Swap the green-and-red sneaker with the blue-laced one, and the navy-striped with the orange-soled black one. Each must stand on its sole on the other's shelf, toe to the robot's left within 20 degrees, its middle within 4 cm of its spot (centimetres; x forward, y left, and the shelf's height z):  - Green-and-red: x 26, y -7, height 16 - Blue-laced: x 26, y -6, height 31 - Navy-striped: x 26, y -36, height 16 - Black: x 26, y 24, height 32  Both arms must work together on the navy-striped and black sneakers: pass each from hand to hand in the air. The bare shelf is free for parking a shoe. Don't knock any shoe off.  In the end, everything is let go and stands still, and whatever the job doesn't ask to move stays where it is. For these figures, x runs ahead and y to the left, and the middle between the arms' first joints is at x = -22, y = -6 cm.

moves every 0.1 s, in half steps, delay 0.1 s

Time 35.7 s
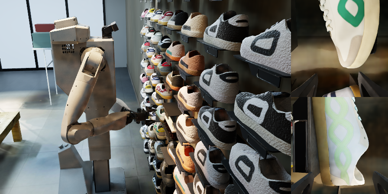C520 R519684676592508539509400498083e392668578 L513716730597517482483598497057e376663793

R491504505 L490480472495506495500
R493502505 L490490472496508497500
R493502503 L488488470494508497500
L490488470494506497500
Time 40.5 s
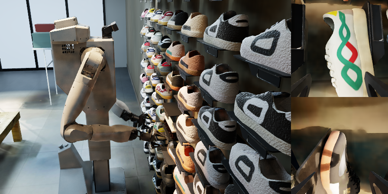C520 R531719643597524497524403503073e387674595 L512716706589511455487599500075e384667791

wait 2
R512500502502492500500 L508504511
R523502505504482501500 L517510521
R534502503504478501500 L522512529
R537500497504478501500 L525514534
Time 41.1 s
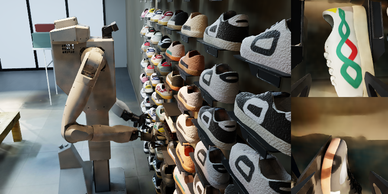C520 R533720646597525506525403502073e389674593 L513717708589511455487599499075e384667791

R542498500502486500500 L526506516
R546498501 L525502497
R540498502 L524500485
R532496505 L527500482
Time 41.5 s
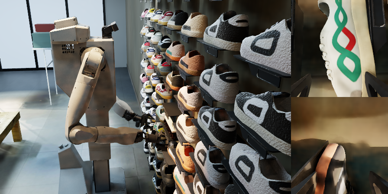C520 R541720645596526514526403504073e396675589 L517718711589511455487599500075e387667791

R526496502 L529500480
R530492500 L529498480
R527490498 L527498482
R523486493 L527498482
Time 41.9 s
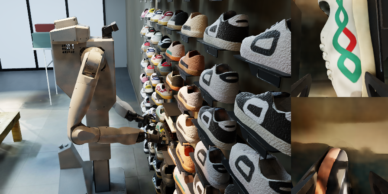C520 R543722647595528515528404503072e399676590 L521718709589511456487599499075e390669789

R500500500500500500500 L500500500
R500500500 L500500500
hold
hold
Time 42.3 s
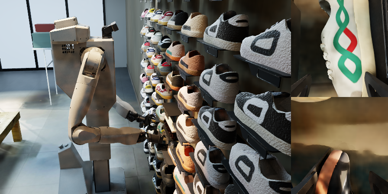C520 R544722648595528515528404503072e399676591 L523718708589511456487599499075e390670788

hold
R492496499 L474496512
R482494495 L448488527
R482498495 L444492526
R479498493 L446494539503496507500
R479494491 L454482550503490507500
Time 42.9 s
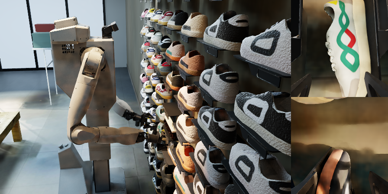C520 R542722648595528515528404503072e398675590 L515717711589511455487599499075e385666792

R483494492 L466474538502492502500
R489494492501498496500 L471482546501494504489
R495488493501496490500 L478478557501492508489
R497486492502494486500 L475468563503492508494
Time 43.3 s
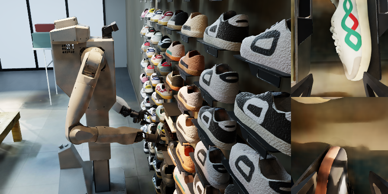C520 R540720647596525516525403503072e396674589 L510712720591514461485599499067e380660799

R497496493499496492500 L485480546503494505500
R503504496 L488484545503494505490
R510506497 L488476553501492504490
R516504498 L483468560501492506495
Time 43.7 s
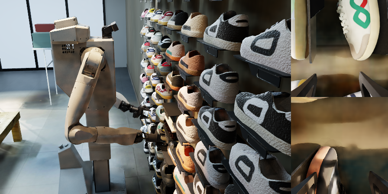C520 R540717647597519518519402502072e395674588 L508706731593517466482598500056e376653806

R514498500 L485484548503496507500
R512498500 L491482551503494505489
R510500499 L490474557501492506488
R512500500 L481470562501490508493
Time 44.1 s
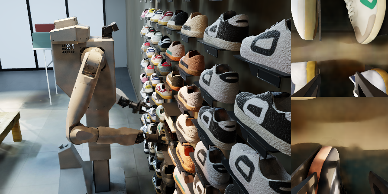C520 R541718646596520518520402503072e397675589 L507700741594520471479598500045e374645813

R512498498 L485482546503494507500
R512496498 L487482547503494507489
R517496496 L488476555501492506489
R519496497 L481472560503492508493
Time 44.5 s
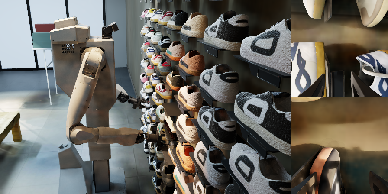C520 R542718647596520518520402503072e397675589 L505695752594523477476597499033e373636819

R519494495 L487482547505496507500
R519492493 L488482545503494505488e496450528
R520492491 L488474553501492506488e498440530
R522492489 L479476562501490508494
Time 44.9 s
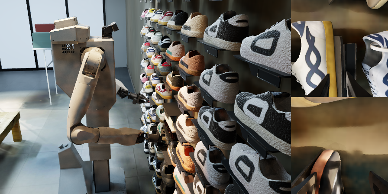C520 R542719648596521520520402503072e398675589 L504689763595527482473596499020e373625826

R522492487 L484486544503496507500
R522492487 L488484543503496507492
R522490487 L491478551501494506492
R520490487 L487474563503492508500e594352562
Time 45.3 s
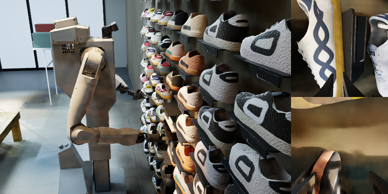C520 R542719649596521520521402503072e398675589 L503684773595530488470595498009e375612832

R520490487 L489484547503496507500e615356559
R508488483 L498478554503494508494e700304559
R495486479 L509470566505492511494e690306545
R487486478 L519462579507490511500e667316532
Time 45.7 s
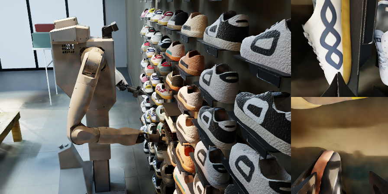C520 R542719649596521520520402503072e398675589 L502681780595531491468595497000e385596838

R489494476 L518464571507490509500e628352520
R489498480 L534456576507490505500e599376512
R488498484 L542452571508490503500e570402506
R488498486 L544456559508492501500e542430502
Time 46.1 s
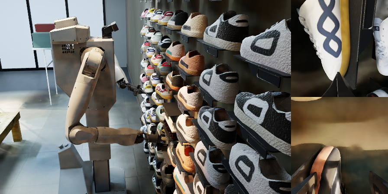C520 R541718646596520519520402503072e396674588 L502680787593537495462593496000e399582841

R487500490 L539466540504496499500e520462499
R487502492 L525480522
R489500494 L514492516500498500500
R491502493 L508500513
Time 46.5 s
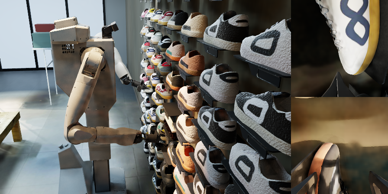C520 R539717645596520518520402503072e394673587 L509673793593536498464593497000e404573842

R491502493 L508498513502498502500
R491502493 L512496514
R491500493 L512494512
R495502493 L507498509
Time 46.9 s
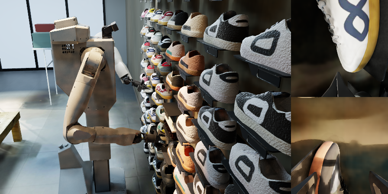C520 R538717645596520518520402503072e393673587 L510674795593538499462593497000e404573842

R497502493 L503498505
R497502495
R499502496
R499502496
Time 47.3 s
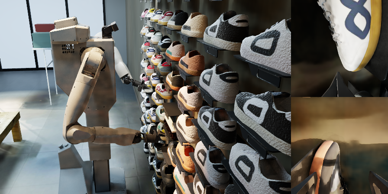C520 R537717644596520518520402503072e393672586 L510674796593538499462593498000e405572842

hold
hold
hold
hold
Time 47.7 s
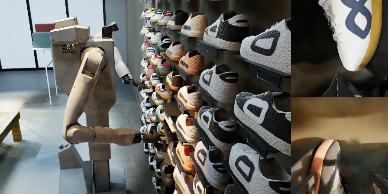C520 R537717644596520518520402503072e393672586 L511674796593538499462593497000e404573842

R495500495501502504500 L487514494500498498531
R490500488501502506500 L474530486501498494531
R486500486499502506500 L462544480499498494540
R484504484499502506500 L455554477497498495536
R486504486501502508500 L466550483499496496540
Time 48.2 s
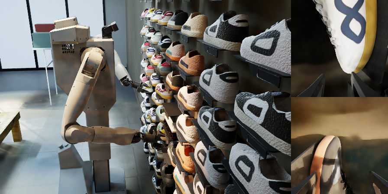C520 R535717642596523517523403503072e391671585 L508677794594533499467594498045e399581841

R486502486501502508500 L484542488499496494538
R488500484499502506500 L513528496499496490523
R488500482499502506500 L530520500500496488508
R489502476499502506500 L552512503500496488500
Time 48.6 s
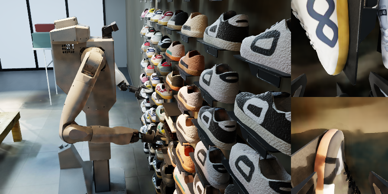C520 R533717639595528515528404502072e389669582 L505685792595531500469595498089e388597839

R494500483 L550504501499498490500
R494502483499500504500 L564502503497498490500e488584472
R495502481501500506500 L568504502499498492500
R496500485 L556504502e503564476
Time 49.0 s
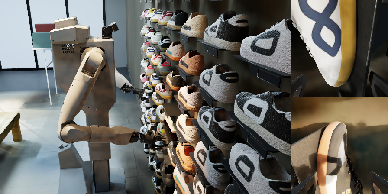C520 R532717635594531514531405502072e388668580 L514687793596527501473596498089e382612833

R496500483499500504500 L565504499e510572471
R497502493 L545500496
R494502487501500506505 L527500498497500508500
R495502479501502506505 L505510497497500522500
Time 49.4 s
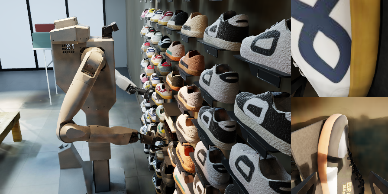C520 R531718632593533513534406501073e387666578 L524688794597526502474597498089e384622830

R494500473499502506505 L499510496498502526500
R493502475499500506500 L503504496498502526500
R493502475499500506500 L500508498498500528500
R496500471499500506500 L498510498498500528500
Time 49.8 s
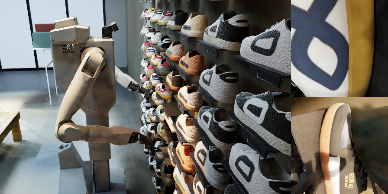C520 R530718626592537512537407501077e386665576 L524690793590543501457590496089e386619832

R496500473501500506500 L497508495500500516500
R494502473501500506500 L496506497499500506500
R494502473499502506500 L478504487
R493502475499502506500 L459504476
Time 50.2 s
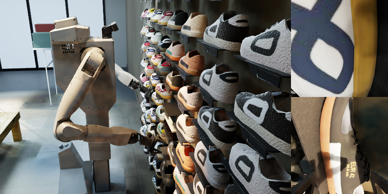C520 R529718620591541510541409500077e385662572 L524691793586551501449586496090e388616833

R495502475501500506506 L446504468
R496502473501500506506 L441510461
R496502471499500508505 L437516463499502506500
R496502473499502508500 L433520460497502508500
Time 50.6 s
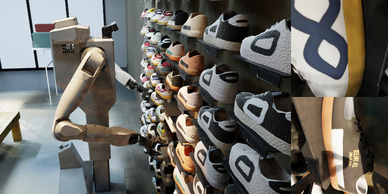C520 R529718614589545509545411499082e384660570 L518688790588548503452588496090e387611835

R495500475501502506500 L431522460497502508500
R495500475501502506500 L431524462497502508500
R494502473501500508500e501484478 L432520464497502508500
R495502475499500508500e503484476 L444508470
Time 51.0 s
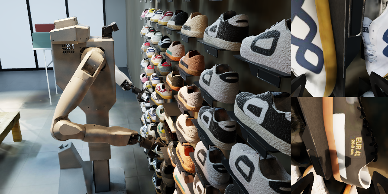C520 R528718609587549507549413498082e384658567 L506691783586551501449586495090e385606836

R498500484 L466502483e492490501
R498500484499500504505 L478500487e490498499
R497502479501502506505 L474506486
R496502473501502508505 L474510486
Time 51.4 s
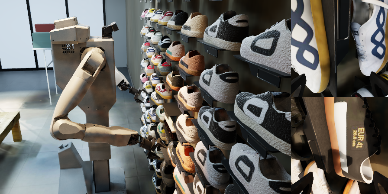C520 R528718604585553507553415498085e385656564 L501691780586551500449586495090e385603837

R495502477501500506500 L487504492
R496500483 L496500497
R495502489499500504500 L498494500
R495504489 L500488500
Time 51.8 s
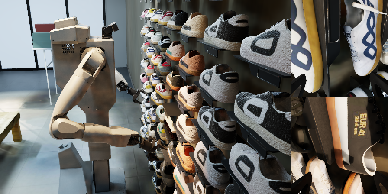C520 R527718600583555506556417497088e384654562 L498692779585553500448585495090e384602837

R500500488499500504500 L500484500
R500500488 L502482500
R499500490500500502500 L500488500
R499502496 L498494498
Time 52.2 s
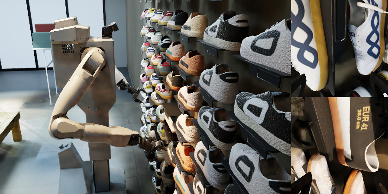C520 R527718597582557505557418497088e384653561 L499690779585552500448585495090e386599838

hold
hold
hold
hold
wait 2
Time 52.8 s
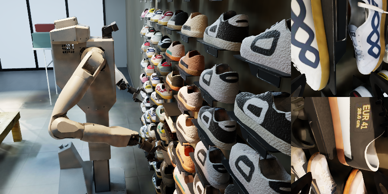C520 R527718597582557505558418497088e384653561 L499689779585552500448585495090e387598838

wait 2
R514508502500496498500 L521494521502496486500
R530516504501494496500 L544486543504494474500
R530510500 L537494538503494480500
R535506499499496496500 L539494538503494480500
